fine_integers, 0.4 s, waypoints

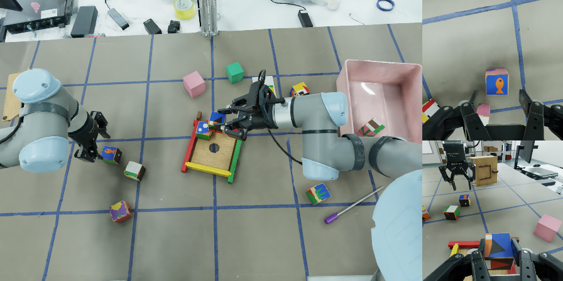R 540 -27 144, 23 84 -49, 96 -27 0, 45. L 489 329 90, 0 0 -100, 99 -17 0, 65. Camera 177 -20 801, 41 3 -91, -2 -100 -4
54015,-2718,14423,-18219,-13897,-10622,4485,48875,32888,9006,23995,20204,-32,6528

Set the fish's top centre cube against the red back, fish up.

53994,-2876,7845,-18265,-13906,-10565,538,48890,32896,9031,23989,20208,-26,6478
